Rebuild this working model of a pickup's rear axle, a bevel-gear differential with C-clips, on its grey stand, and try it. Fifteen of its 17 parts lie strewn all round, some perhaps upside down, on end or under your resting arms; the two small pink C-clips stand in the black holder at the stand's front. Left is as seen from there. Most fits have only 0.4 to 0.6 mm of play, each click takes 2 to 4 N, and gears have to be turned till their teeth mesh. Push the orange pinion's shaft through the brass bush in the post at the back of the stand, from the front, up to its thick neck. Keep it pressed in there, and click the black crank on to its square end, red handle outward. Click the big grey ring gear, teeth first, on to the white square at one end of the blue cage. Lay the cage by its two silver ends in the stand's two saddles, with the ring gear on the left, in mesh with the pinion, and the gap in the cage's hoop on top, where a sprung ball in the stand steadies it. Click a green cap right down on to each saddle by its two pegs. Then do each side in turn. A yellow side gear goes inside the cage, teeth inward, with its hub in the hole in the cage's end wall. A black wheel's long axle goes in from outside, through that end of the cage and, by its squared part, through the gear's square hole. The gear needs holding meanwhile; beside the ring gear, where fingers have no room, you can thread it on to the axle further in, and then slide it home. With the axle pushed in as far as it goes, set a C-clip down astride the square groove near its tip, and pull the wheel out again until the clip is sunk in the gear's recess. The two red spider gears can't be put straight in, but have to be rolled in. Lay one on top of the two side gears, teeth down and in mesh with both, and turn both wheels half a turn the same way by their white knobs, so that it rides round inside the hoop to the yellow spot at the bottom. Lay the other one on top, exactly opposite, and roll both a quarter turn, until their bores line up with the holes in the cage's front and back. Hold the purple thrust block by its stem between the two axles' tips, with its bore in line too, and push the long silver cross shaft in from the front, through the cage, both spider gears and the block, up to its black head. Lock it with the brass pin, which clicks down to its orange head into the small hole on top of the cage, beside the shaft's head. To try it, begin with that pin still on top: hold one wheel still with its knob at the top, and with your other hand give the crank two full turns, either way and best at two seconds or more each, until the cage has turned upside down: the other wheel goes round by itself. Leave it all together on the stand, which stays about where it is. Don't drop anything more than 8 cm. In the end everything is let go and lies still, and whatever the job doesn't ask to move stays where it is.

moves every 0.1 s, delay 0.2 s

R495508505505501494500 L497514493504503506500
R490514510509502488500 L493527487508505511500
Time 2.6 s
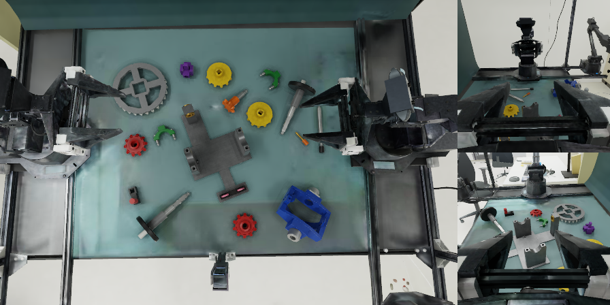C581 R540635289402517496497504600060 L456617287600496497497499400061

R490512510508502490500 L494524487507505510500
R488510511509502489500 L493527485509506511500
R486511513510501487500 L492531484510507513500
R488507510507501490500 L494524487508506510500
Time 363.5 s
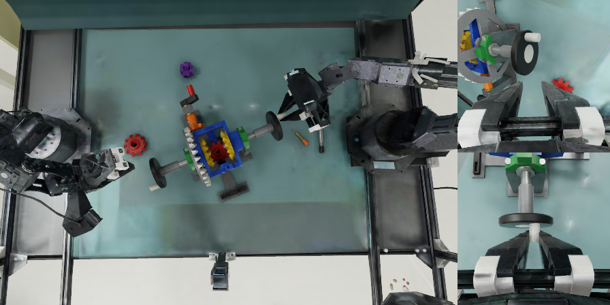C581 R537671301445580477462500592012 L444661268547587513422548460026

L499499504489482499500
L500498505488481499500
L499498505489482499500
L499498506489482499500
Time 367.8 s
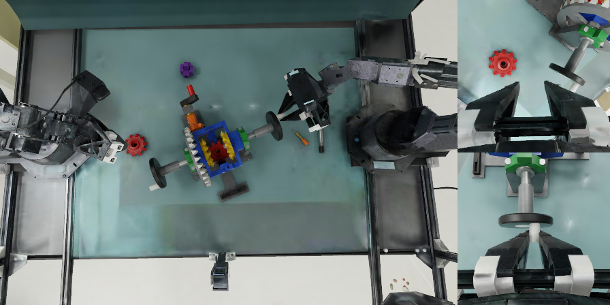C581 R537671301445580477462500592012 L438661283539592501581466452034

L495512505493483505500
L495514505494484507500
L496516506494483507500
L495519505494483509500
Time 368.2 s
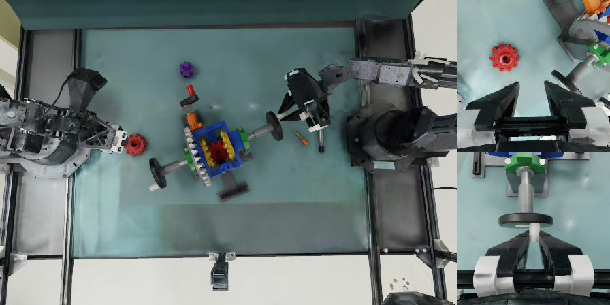C581 R537671301445580477462500592012 L438664285535594501590467472034

L495520505494483510500
L495521504495484510500
L495521504495484511500
L495521503496487511500
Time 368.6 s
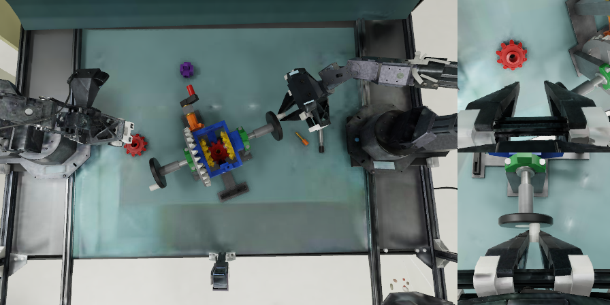C581 R537671301445580477462500592012 L437670286524597500597476498034

L495521503497488511500
L496520502498492510500
L498517501499496509500
L499514500499498508500
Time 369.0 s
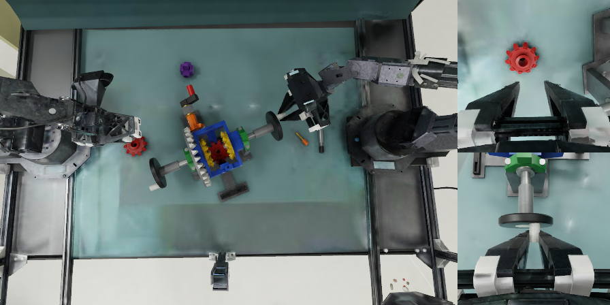C581 R537671301445580477462500592012 L436678287512599500599488512034

L500510500499498506500
L500508500499498505500
L500507500500499505500
L500507500500499505500
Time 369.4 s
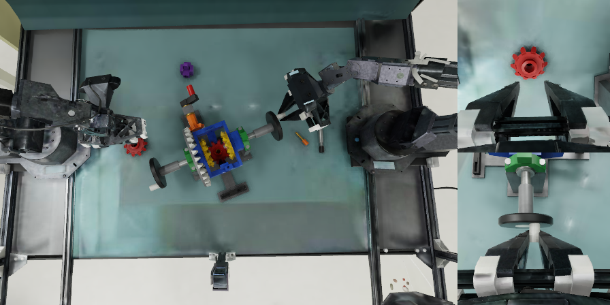C581 R537671301445580477462500592012 L435682287504600499599496515034

L500507500500499504500
L500504500
hold
hold
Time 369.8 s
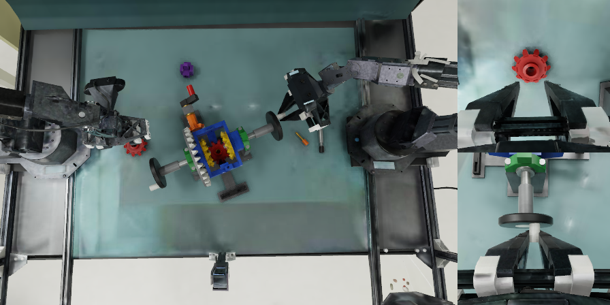C581 R537671301445580477462500592012 L435684288500600499599500516034

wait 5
L500503500
L500506500
L500507500
L498508500
L497510500
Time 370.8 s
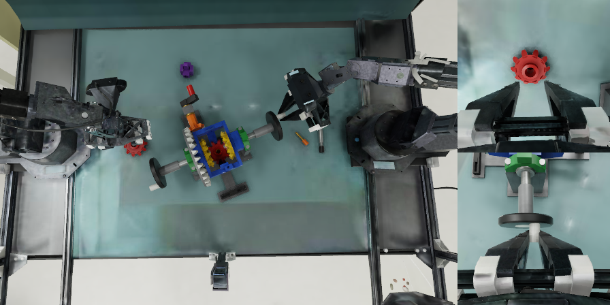C581 R537671301445580477462500592012 L436685287500600499599500516034

L496509500501500502500
L495510500
L495510500
L495510500
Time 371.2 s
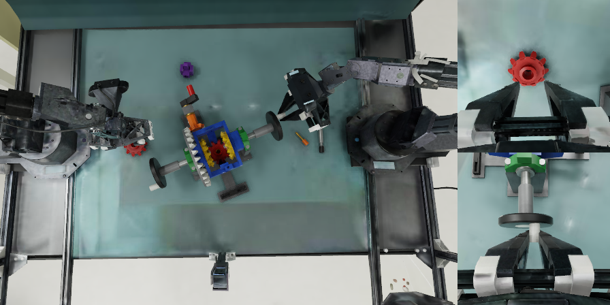C581 R537671301445580477462500592012 L436687288500600499598500518034

L495510500
L495511499
L495510499
L494510499
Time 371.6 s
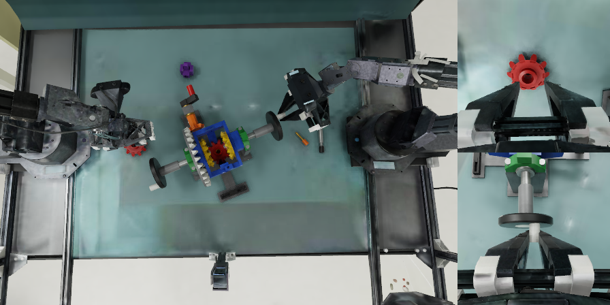C581 R537671301445580477462500592012 L436690288500600499598500517034

L494510499
L494510500
L494510499501501501500
L495510499
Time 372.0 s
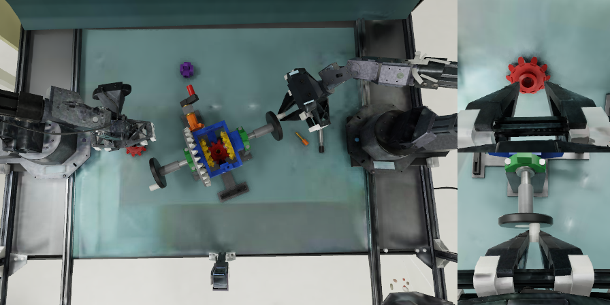C581 R537671301445580477462500592012 L436692288500600499598500517034

L495509499
L500500500500500500500
hold
hold
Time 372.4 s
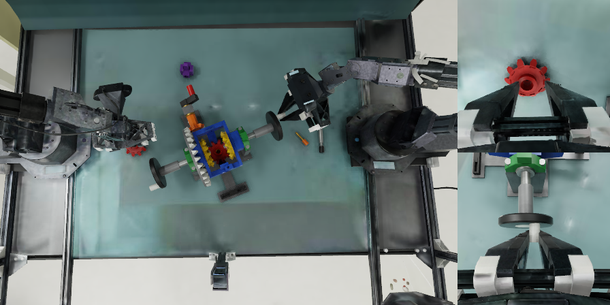C581 R537671301445580477462500592012 L437693288500600500598500518036

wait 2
L499499499
L499497499
L497497499
L497497498500501500500
L496498498500502500505
L494499497500502500505
L495499497
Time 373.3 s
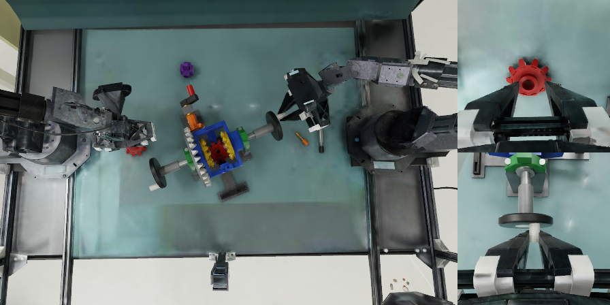C581 R537671301445580477462500592012 L436693288500600500598500518038

L495500498
L496500498
L496500499
L496500499
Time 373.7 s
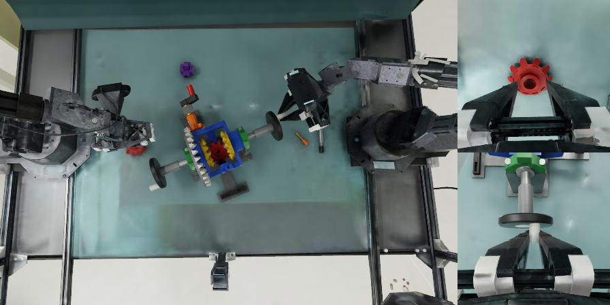C581 R537671301445580477462500592012 L435692288500600500598500517040

L496500498
L498500499
hold
hold
hold
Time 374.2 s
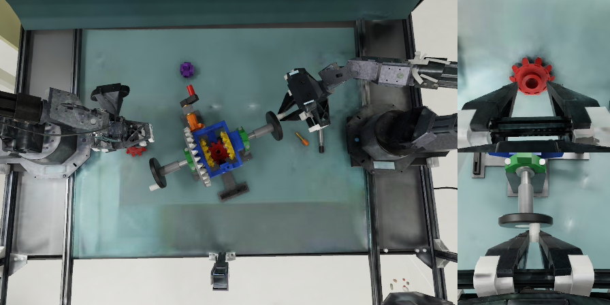C581 R537671301445580477462500592012 L435692288500600500599500517040

L499502500
L499504499
L500505499
L500506499
L500507500499501501500
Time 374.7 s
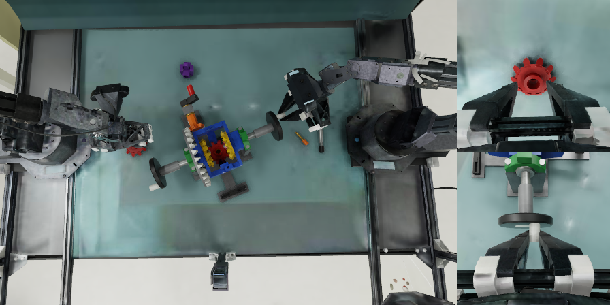C581 R537671301445580477462500592012 L434693287500600500599500516040

L500507499
L499506500
L500503501
L500502501
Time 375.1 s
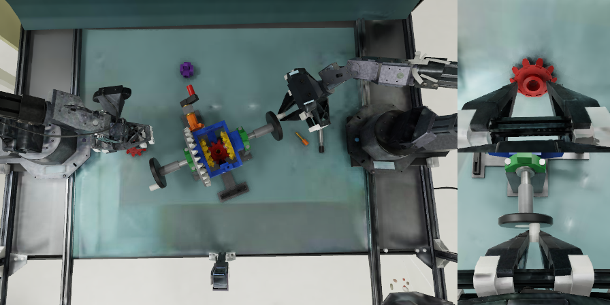C581 R537671301445580477462500592012 L434695287499600499599501515040

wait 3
L500501501500499500495
L500501501500499500495
L499501500500499500494
L499500501500499500494
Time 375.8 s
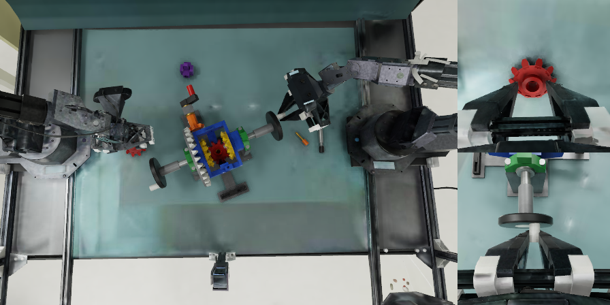C581 R537671301445580477462500592012 L435695287500600499599500515036

L499501500500499500494
L498501501500499501494
L499500501500499501494
L498501500500500501494
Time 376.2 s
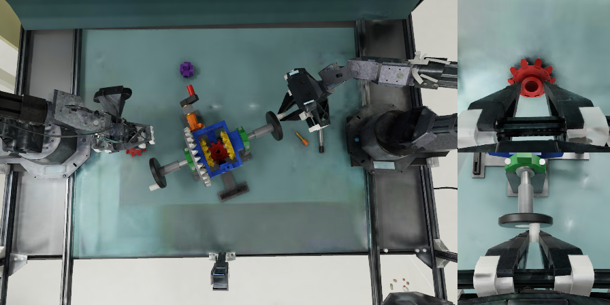C581 R537671301445580477462500592012 L435695287500600499599500515029

L499501501500500500494
L499501501500499500495
L498501501500499501495
L499500501500500501507
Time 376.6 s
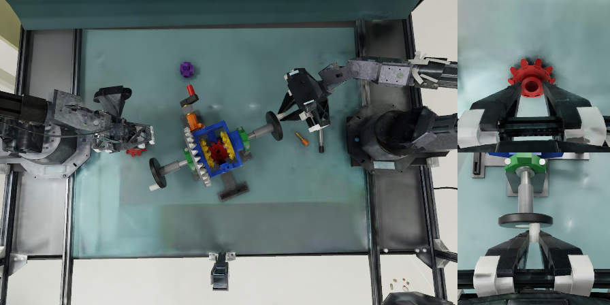C581 R537671301445580477462500592012 L435695287500600499599500515028

L498501501
hold
hold
L499481500
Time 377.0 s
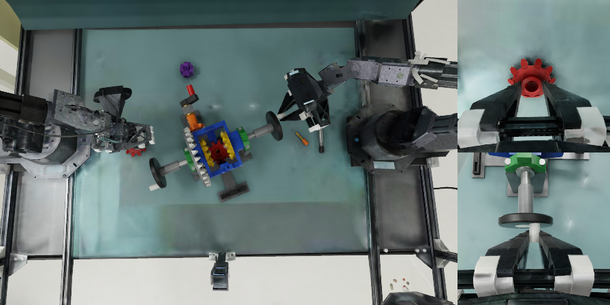C581 R537671301445580477462500592012 L434695287499600499599501515028

L500462500
L504445500
L508438500501499498500
L510436500
L511435500
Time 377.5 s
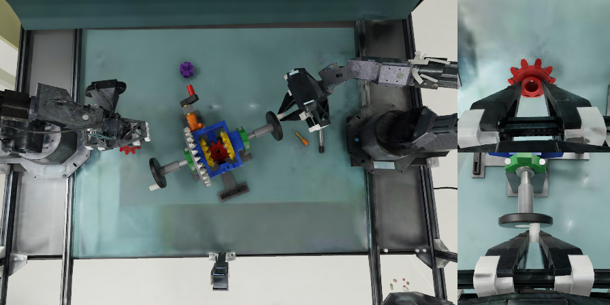C581 R537671301445580477462500592012 L434678287497600499599503516028

L515435499500499497500
L518435498499498497500
L523438498499497497500
L526441497499496498500
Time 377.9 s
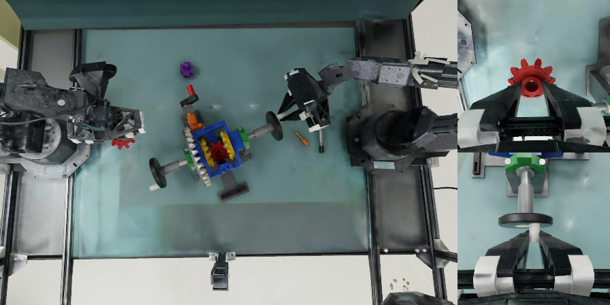C581 R537671301445580477462500592012 L439657287498600499598502517028

L532456497499496498500
L537468496499495498500
L536476497499495497500
L538483496499495497500
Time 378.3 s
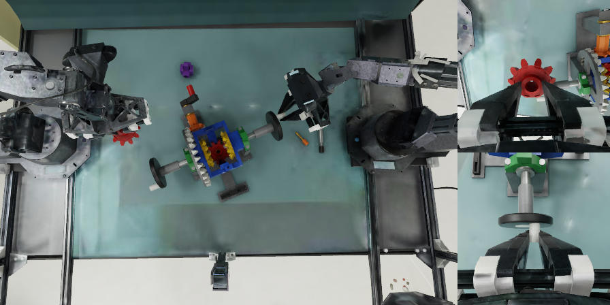C581 R537671301445580477462500592012 L448645286498600497598502522028

L541489496499495497500
L543493496499495497500
L543493496499495497500
L544492495499495497500
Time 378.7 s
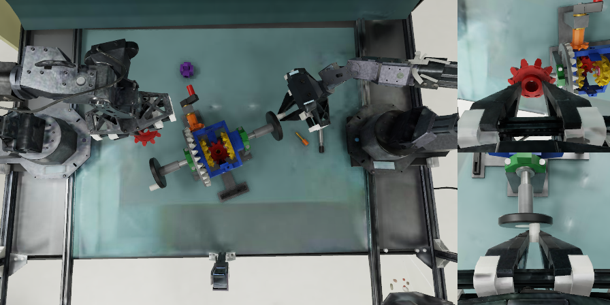C581 R537671301445580477462500592012 L463643285499600496596502529028

L543491495499495497500
L543493495498495497500
L543494494498495496500
L542495495499495497500
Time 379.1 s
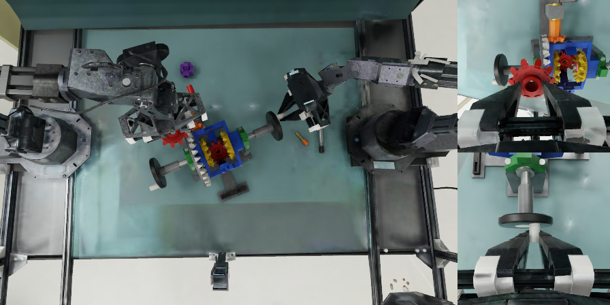C581 R537671301445580477462500592012 L476644284499600494594503534028

L539501495499495496500
L535507495499496496500
L530507495499497496500
L522502495499498496500
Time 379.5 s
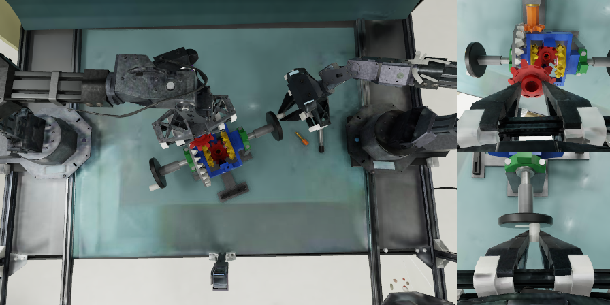C581 R537671301445580477462500592012 L490649283499600493591503540028

L514502496499499496500
L507502497500499496500
L504502497500500496500
L502503498
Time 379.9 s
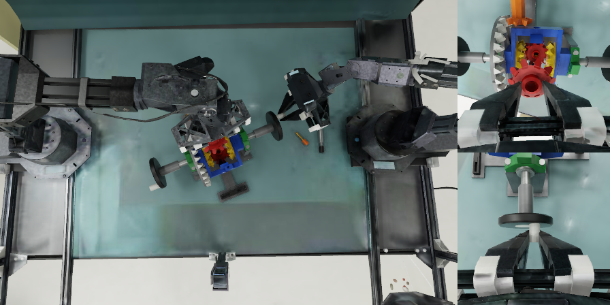C581 R537671301445580477462500592012 L495653282501600492591503542028

L501501498
L501500498
L500500498
L500500498
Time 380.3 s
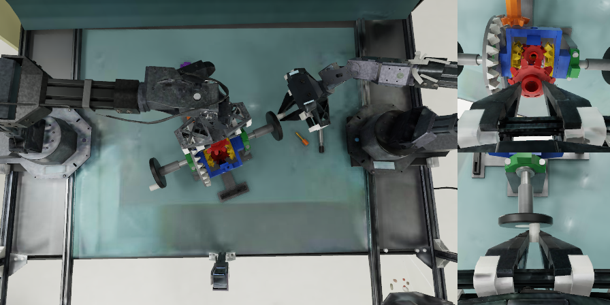C581 R537671301445580477462500592012 L495657282501600492591502542028

L500499498
L501496498
L501493498
L501491498
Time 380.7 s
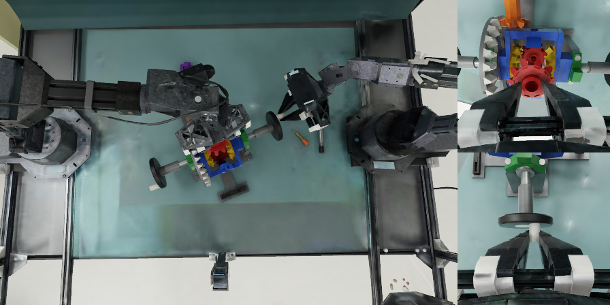C581 R537671301445580477462500592012 L495659282501600492591502542028

L501491498
L500491498
L501490498
L501491498
L501491498
L501492498
L501492499
L501496499
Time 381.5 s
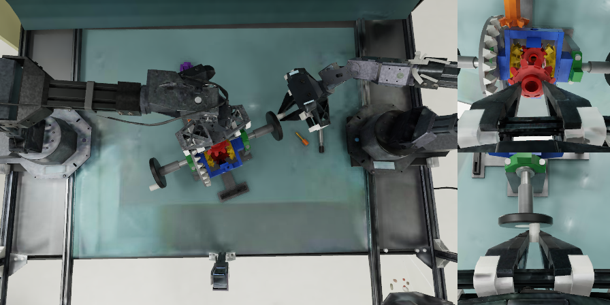C581 R537671301445580477462500592012 L495659282502600492591502542028

L501497500
hold
hold
hold
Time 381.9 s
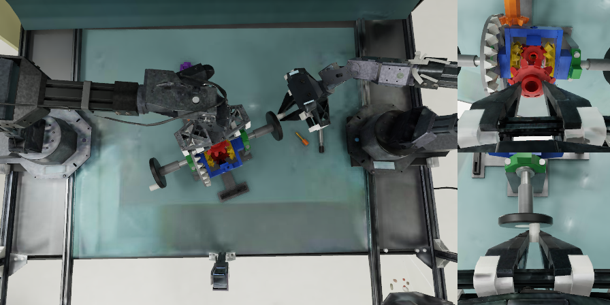C581 R537671301445580477462500592012 L495658282503600492591500542028

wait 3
L500502499501497501500
L501504498502495501500
L502505496503494501500
L503507495503493501500
L503509496502496501500
L502512498
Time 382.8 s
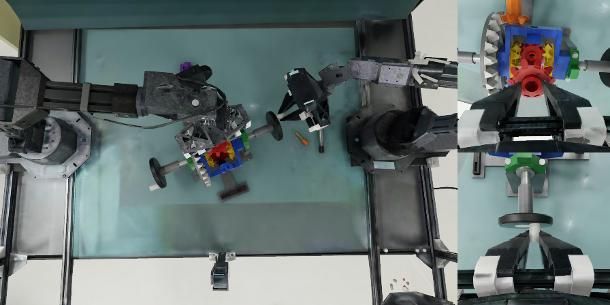C581 R537671301445580477462500592012 L496657281504600495588499548028

L501514500
L500514500
L499514500500499503500
L498514500500499504500
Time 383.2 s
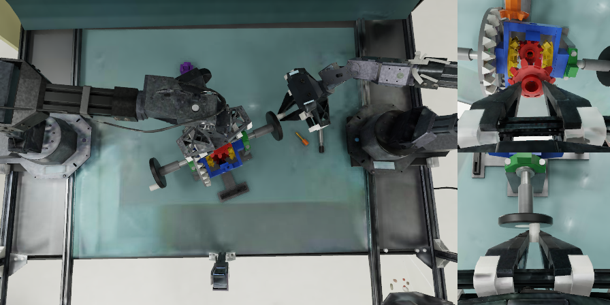C581 R537671301445580477462500592012 L497657280506600496587497548028

L497514500500499504500
L497513500500499503500
L497512500500499503500
L498510500
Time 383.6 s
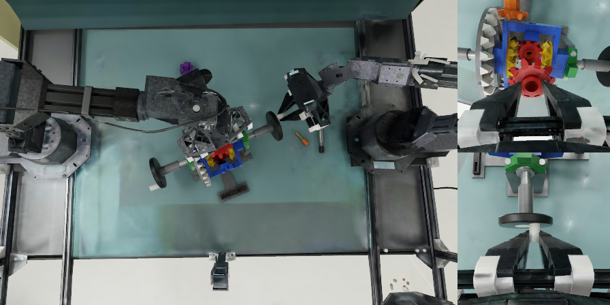C581 R537671301445580477462500592012 L497659280505600496587498549028

L499506499
L499503500
hold
hold
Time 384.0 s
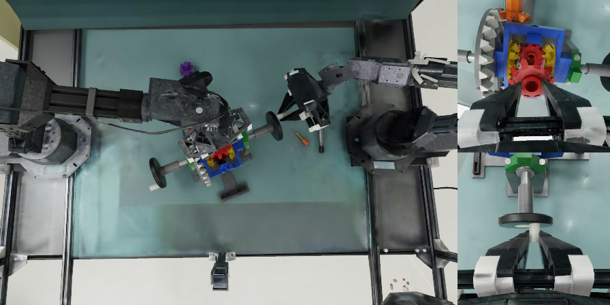C581 R537671301445580477462500592012 L496661280503600496587499549028

L500501500500497500500
L500502499500494500500
L500502500500499500500
L500503500500505500500
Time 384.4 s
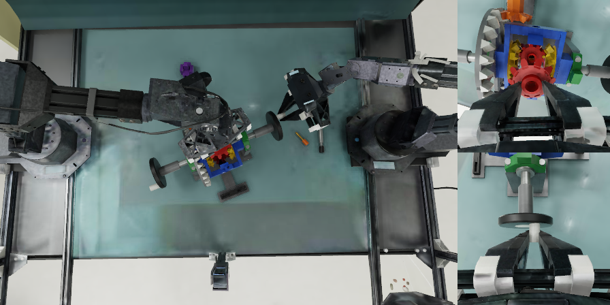C581 R537671301445580477462500592012 L496661280503600496585500553028

L501503500500508500500
L500503500500508500500
L500502500500502500500
L500503500500497500500
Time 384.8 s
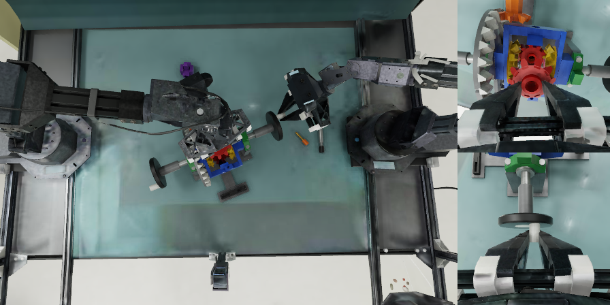C581 R537671301445580477462500592012 L496662280503600496588500547028

L501503500500496500500
L501503500
L500505500
L500504500
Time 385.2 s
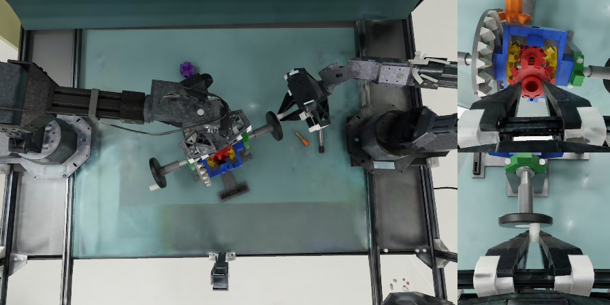C581 R537671301445580477462500592012 L496663280503600496587500550028

L500504500
L500505500
L500503500
L500502500
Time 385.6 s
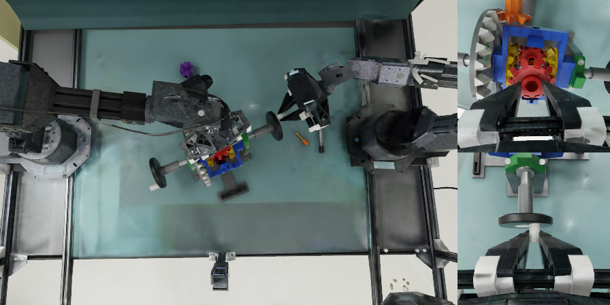C581 R537671301445580477462500592012 L496665280503600496587500550028

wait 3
L500501500
L500502500
L500502500500501500514
L500501500500501500509
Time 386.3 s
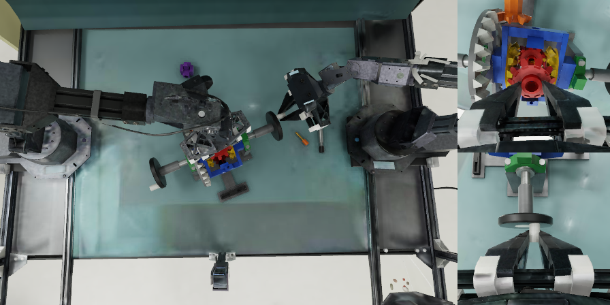C581 R537671301445580477462500592012 L496665280503600496587500550028

hold
hold
hold
hold
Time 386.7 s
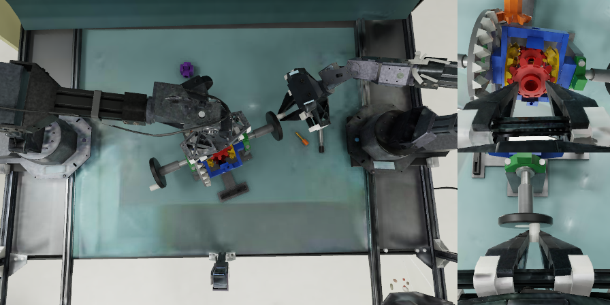C581 R537671301445580477462500592012 L496665280503600496587500549037

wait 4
L500482499
L500462499
L495452495503507498500
L489450492506513495500
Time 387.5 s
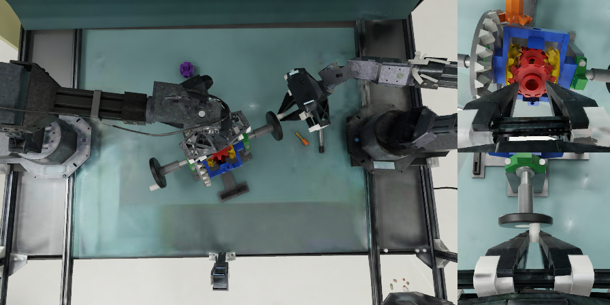C581 R537671301445580477462500592012 L496662280500600496587502549037

L484458488507518494500
L482468487508519493500
L480480489509520495500
L479485489509521495500
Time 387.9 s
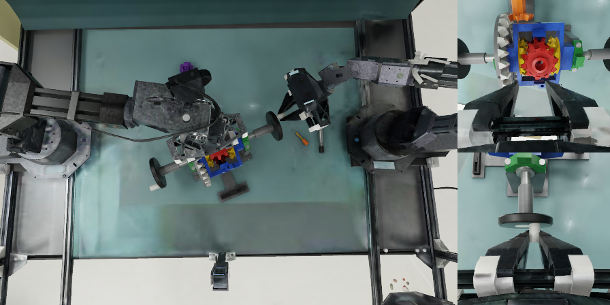C581 R537671301445580477462500592012 L490650276504600505596495528037

L479489490509521495500
L479490489509521494500
L479493490509521495500
L479493490509520495500
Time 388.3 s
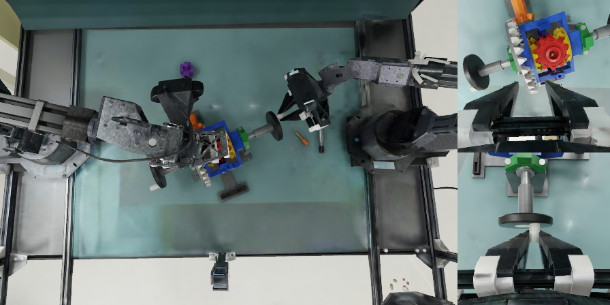C581 R537671301445580477462500592012 L483648273510599513599490504037

L479494490509520495500
L480495489509521495500
L480496489509521495500
L481495489509521495500
